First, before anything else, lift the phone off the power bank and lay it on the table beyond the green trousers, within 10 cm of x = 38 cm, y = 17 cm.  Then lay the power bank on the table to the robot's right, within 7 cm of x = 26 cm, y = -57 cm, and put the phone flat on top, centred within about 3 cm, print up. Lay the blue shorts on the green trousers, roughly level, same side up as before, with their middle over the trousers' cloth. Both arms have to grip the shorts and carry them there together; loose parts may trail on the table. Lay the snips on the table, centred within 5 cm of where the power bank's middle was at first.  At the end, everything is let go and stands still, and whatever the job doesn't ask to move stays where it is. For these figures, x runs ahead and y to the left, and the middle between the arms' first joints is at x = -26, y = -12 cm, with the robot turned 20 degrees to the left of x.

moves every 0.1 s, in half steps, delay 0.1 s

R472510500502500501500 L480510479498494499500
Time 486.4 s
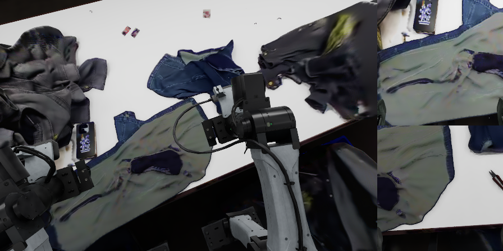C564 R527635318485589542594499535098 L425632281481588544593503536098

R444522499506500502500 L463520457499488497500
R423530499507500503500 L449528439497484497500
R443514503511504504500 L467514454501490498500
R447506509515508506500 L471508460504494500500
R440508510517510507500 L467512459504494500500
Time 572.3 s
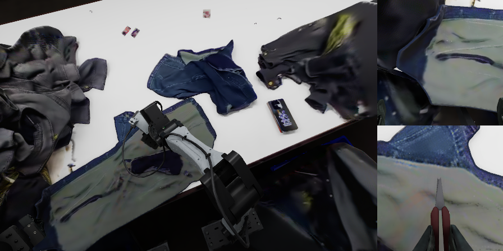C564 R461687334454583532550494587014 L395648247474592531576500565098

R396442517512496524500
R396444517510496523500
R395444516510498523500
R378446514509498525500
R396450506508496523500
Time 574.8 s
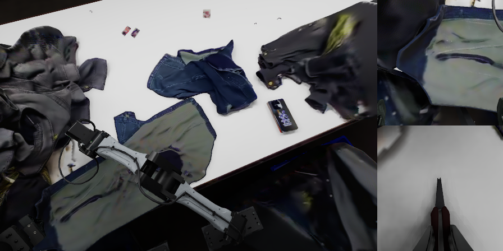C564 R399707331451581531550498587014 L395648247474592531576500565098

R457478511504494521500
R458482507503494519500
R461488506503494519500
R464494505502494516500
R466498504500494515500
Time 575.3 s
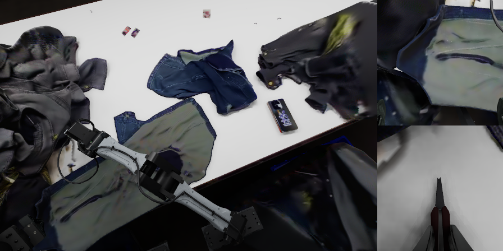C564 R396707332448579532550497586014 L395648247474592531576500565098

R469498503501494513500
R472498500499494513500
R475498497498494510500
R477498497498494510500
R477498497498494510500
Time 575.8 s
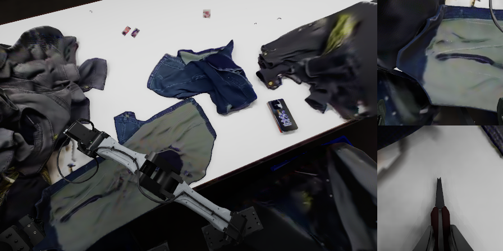C564 R395707333447578533550497586014 L395648247474592531576500565098

R478498496498494510500
R481498494498494510500
R485498494497494507500
R490498494498494506500
R493498495
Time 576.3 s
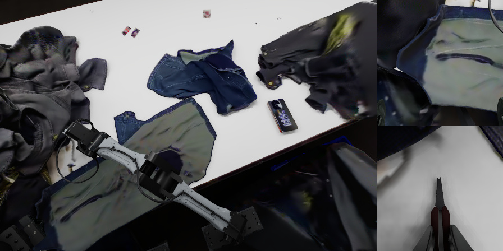C564 R393707333444576533549499587014 L395648247474592531576500565098

R497498497
hold
hold
hold
hold
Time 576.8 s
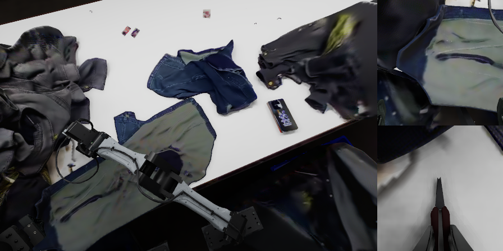C564 R392707332442575531548501588014 L395648247474592531576500565098

hold
R504498501
R504498501
R504498501
R506498500
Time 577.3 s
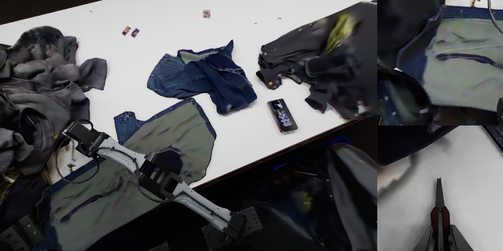C564 R392707333441575531548501588014 L395648247474592531576500565098

R506498500
R506498500499502497528
R504498500499502497528
R505498498499502497517
R502498494
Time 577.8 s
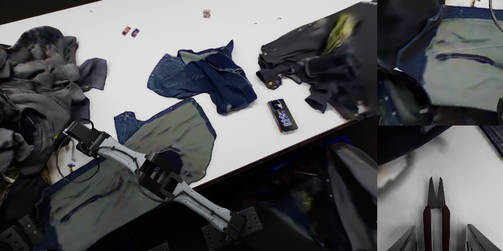C564 R392707333442575532548500588041 L395648247474592531576500565098

R502498494
R502498494
R502498494
R500498494
R500496496
R500496496
R498496495
R500496496
R497496497
R498496499
R497496501
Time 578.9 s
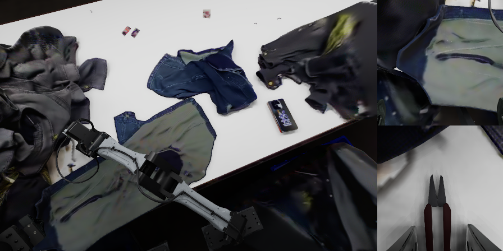C564 R393707333443575532549500587041 L395648247474592531576500565098

R497496501
R497496501
R497496501
R497496501
hold
R497468501502498505500
R495438502505498509500
R494422504506500511500
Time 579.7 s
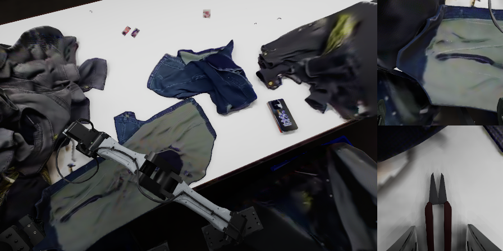C564 R393707332444576532549500587041 L395648247474592531576500565098

R487392510510500519500
R481364516515500527500
R476352523518500531500
R489344528519504533500
R500346532519506533500
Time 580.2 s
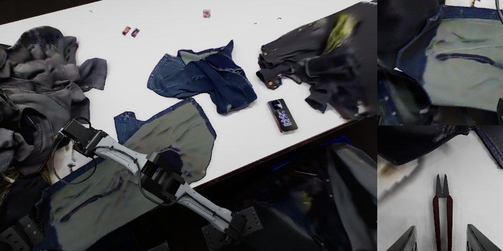C564 R394698331443576531548500588041 L395648247474592531576500565098

R508362533518508531500
R525384545517512528500
R546410553516518524500
R566432561514522519500
R548432562515520521500
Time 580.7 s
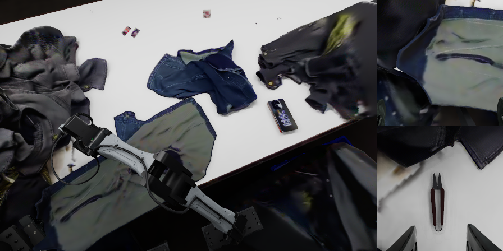C564 R403689329443575533550500586041 L395648247474592531576500565098

R545428565516522524500 L513508527504502500500
R546426562518522525500 L527514552506502500500
R562430559518524520500 L538520573509502499500
R544424556517520522500 L527510556510498502500
R546424562519522523500 L520508553511494504500
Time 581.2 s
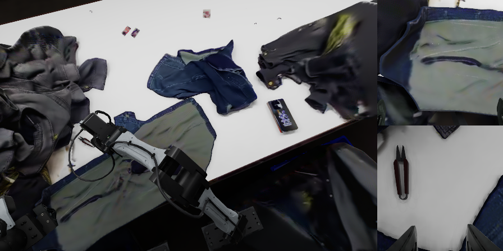C564 R418690333449577538559499581041 L401651255478591534579496561098

R553430562520522521500 L519512559511492504500
R567440559517524517500 L529516574512494503500
R548438558517520517500 L520510558509494504500
R549436561519520518500 L514508555511490504500
R556440559519522518500 L515510560511490504500
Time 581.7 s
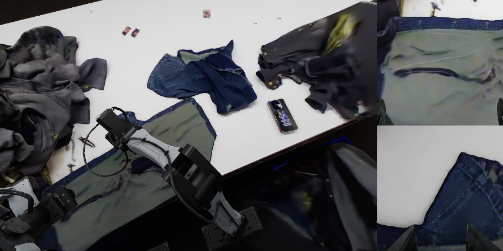C564 R431689338454578543566497575041 L408655267479590539580492560098

R570446556517524516500 L525514572514492503500
R553442556519520516500 L516510558511492504500
R553440560519520516500 L514508557513490505500
R556444559519522516500 L513506564515490506500
R572450557518524514500 L525512577515494506500
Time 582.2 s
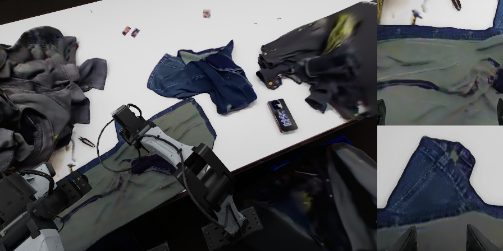C564 R445689341460579547573496568041 L414659279480588543580489559098

R556448555518520514500 L515508560513492505500
R557448557521520513500 L512510563513492505500
R559448556521520513500 L512514567514490503500
R575456556520522510500 L519522581512492503500
R558452553519520512500 L514518566510494502500
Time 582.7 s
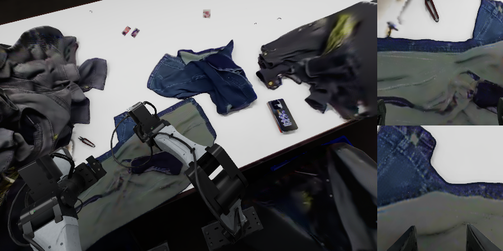C564 R460690344467580550580495560041 L421661292481585549581485557098

R561450557522520511500 L510514566512492503500
R564452556520520510500 L513514570514492503500
R577458555520520508500 L524518581516494504500
R561456552520518508500 L516518567512494503500
R565458554521518506500 L514516566514492503500
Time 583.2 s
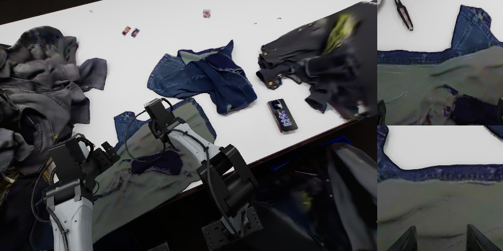C564 R475691348475581553586494551041 L428666305483582554581481555098

R566458555521518506500 L514512572516492504500
R578460553520518504500 L525516583516494504500
R565458552522516504500 L517514569514494503500
R567458553522516504500 L515512571514492503500
R570460552520516504500 L514506577517492505500
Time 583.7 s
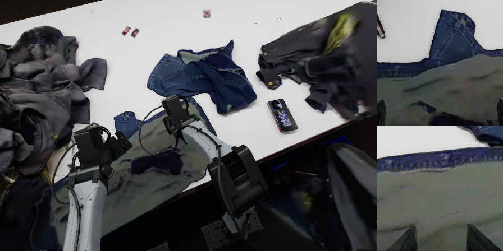C564 R489691352482582555591492542041 L435671317483580558581478554098

R580462553521518502500 L523508589518494503500
R566462550521516502500 L517498576518494503500
R569464549521516502500 L515490581522494504500
R575464549519516501500 L517486587524494505500
R585464551520518499500 L523492598524494505500
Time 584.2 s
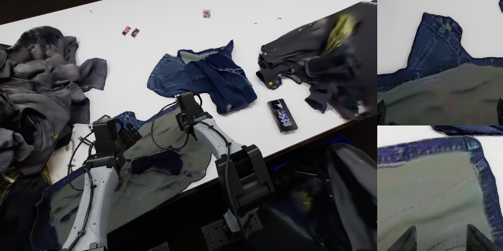C564 R502692356489583555594490533041 L440676328484578561581475553098

R571462548522516500500 L518494578520494504500
R570464545520514499500 L518494578518494503500
R575466545520516499500 L519492583520494504500
R588466550520518497500 L526496597523496503500
R576466548520516499500 L523498578518496503500
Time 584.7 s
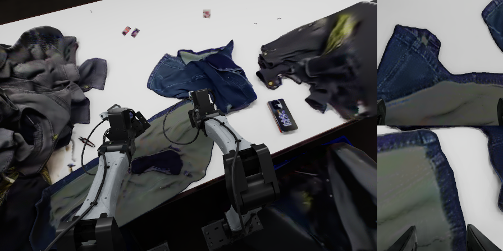C564 R516693359497583556596487524041 L447679342485573566581471551098

R576470548519514497500 L522498575518496503500
R578472548519514497500 L521494582521494502500
R589474553517516494500 L529496595523494503500
R576474552517516496500 L523498576518496503500
R547474549519510497500 L526502575518496503500
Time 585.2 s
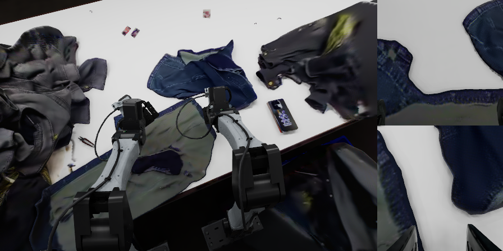C564 R532693362505583556598485514041 L453683355486569571582468548098

R522476541516504498500 L525500579519494501500
R509476536516502498500 L529502594521494502500
R509476536516502498500 L524502574517496500500
R509476538516502498500 L526504571516496502500
R509476538516502498500 L526504575517496500500
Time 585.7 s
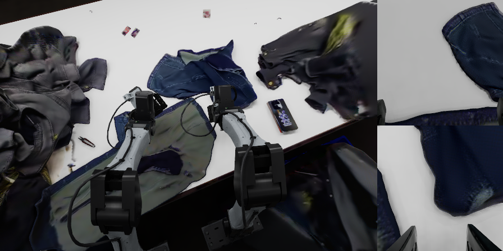C564 R535692363506583556598484512041 L460686368487565575582464545098

R510478534515502500500 L530504587521496502500
R509480527515502500500 L527506571517496500500
R505486519511502500500 L524508559514496501460
R504490512506502500500 L517502554513494501460
R504496506 L513498553514494501470
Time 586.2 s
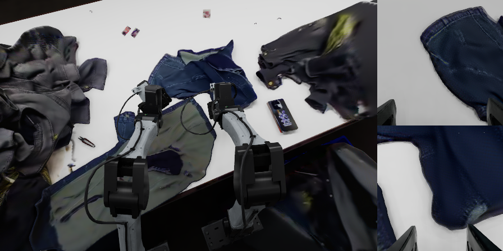C564 R535690367507579561598483511041 L466689380488560579582461542070

L514502546512494503490
L511506537510496502495
L511506532508496501500
L509504527508496501500
L507502526508496501500
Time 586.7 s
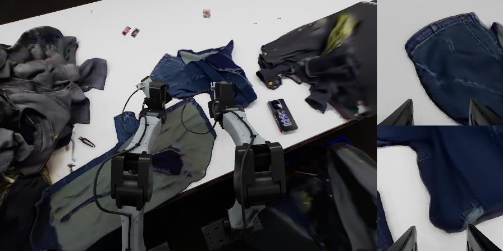C564 R536689368507578562598483510041 L468690387488557581582459540050

L507504526507496503500
L509506527507496503500
L506508522506496502500
L505508515506496502500
L503506510504496501500
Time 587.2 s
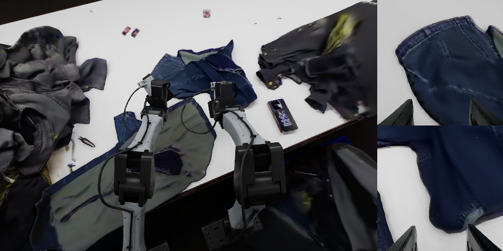C564 R536689368507578562598483510041 L470690390489555583582458539050

L501504509504494501500
L501504509504494501500
L501504509504496501500
L501504507
L498502506
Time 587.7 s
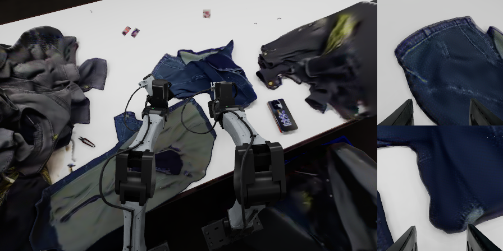C564 R536689368507578562598483510041 L470691390488555583582458540050

L498496506
L499492504
L499492504
hold
hold
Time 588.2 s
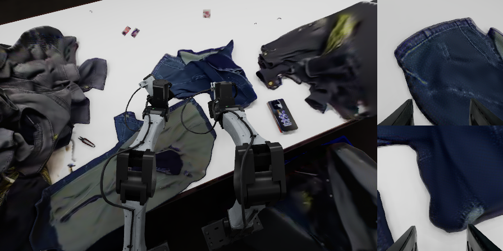C564 R536690368507579561598483510041 L470691391487554583582458540050

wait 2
R501522513 L499522513500498500500
R503544525 L499542525
R501540524 L498544521
R503538525504502500500 L497558514
R502524527508502501500 L494552510
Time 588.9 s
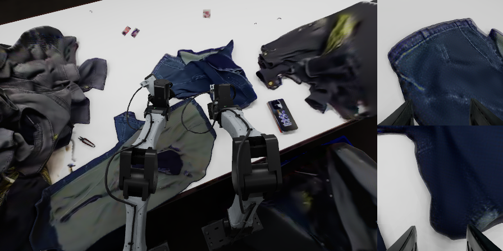C564 R536697369508581558598483511041 L470695394486553584581458540050

R502516527511502500500 L495534513
R503522520508502501500 L494530509
R502520516508502501500 L494528504
R504520512506502500500 L494526504
R503518508 L495522502
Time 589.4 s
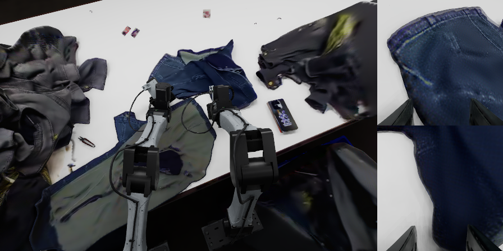C564 R536702372508580560598483510041 L470703396486554583581458540050

R504520501 L496520500
R503524499 L494520500
R502530494 L494524500
R503536493 L493530497
R503540488 L493534495
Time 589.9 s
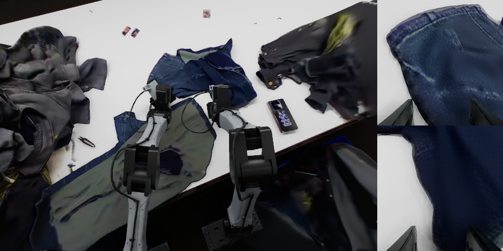C564 R536702374508578563598483509041 L470704397486552584581457539050

R501538486 L494534493
R502538484 L493534491493498501500
R504536480493500501500 L493534491493498501500
R502536479493500501500 L493534491491498501500
R502536479491500501500 L494534489491498501500
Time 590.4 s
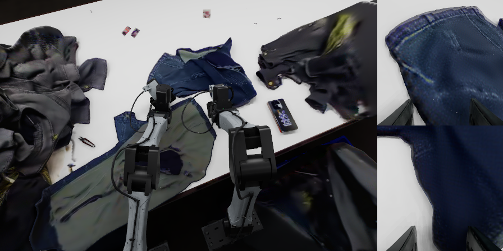C564 R536702376508576565598482508041 L470704397486550585581456539050

R503536477491500501500 L494534489491498501500
R503536477491500501500 L494534489491498501500
R502532479489500500500 L496534490491498501500
R502530479489500500500 L496534488491500501500
R502526479489500500500 L498532488491500501500
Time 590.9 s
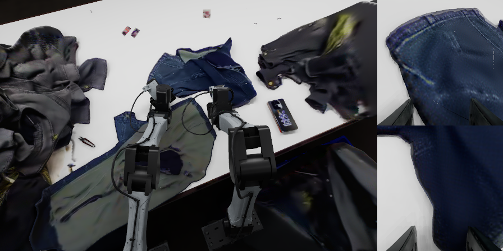C564 R536704375508575566598482508041 L470704397486550586581456539050

R501522481489500500500 L498532488491500501500
R503514486492500499500 L501532487491500501500
R502508490 L498532488491500501500
R503508493 L498532488491500501500
R501508492 L500530489489502500500
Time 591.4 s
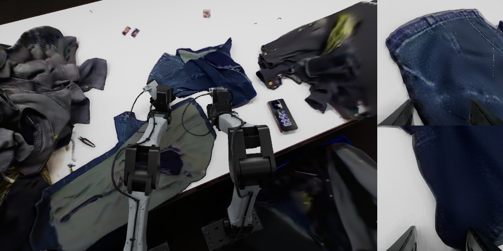C564 R536705374508576565598483509041 L470704398485549586581456539050

R501508492 L503530488489502500500
R503508493 L503528488491502501500
R503506493 L502526490491502501500
R503506493 L502526490491502501500
R503506493 L502526490491502501500
R502506494 L502526490491502501500
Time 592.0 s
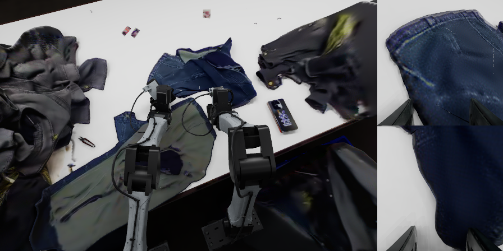C564 R536705374508576564598482509041 L470704398485549586581456539050

R500506494 L502526490491502501500
R500506494 L502526490491502501500
R502506494 L502526490491502501500
R500506494 L500526489491502501500
R500506494 L500526489491502501500
R502506494 L502526490489502500500
R502506494 L502526490489502500500
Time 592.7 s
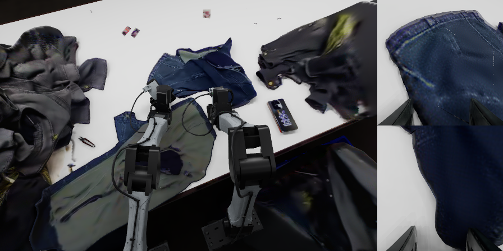C564 R536705374508577564598482509041 L470704398485548586581456539050

R502506494 L502526490489502500500
R502506494 L502526490489502500500
R500506494 L502526490489502500500
R500510494 L502528490489502500488
R502514494 L502530490489502500488
R502514494 L506530491489504500481
R502514494 L506528491492504499487
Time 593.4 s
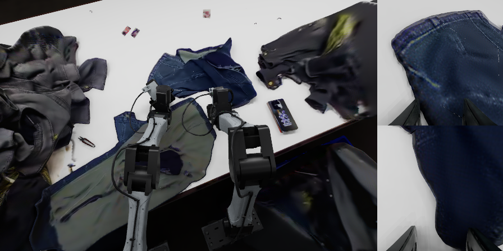C564 R536705374508577564598482509041 L468705397483549585581457541035

R500514494497502501490 L507526494492504499481
R502516494497502501490 L511526494494506498487
R498518495497500501483 L513524494494506498481
R494520493497500501488 L513522494494506498484
R490522494497498503483 L511522494494506500486
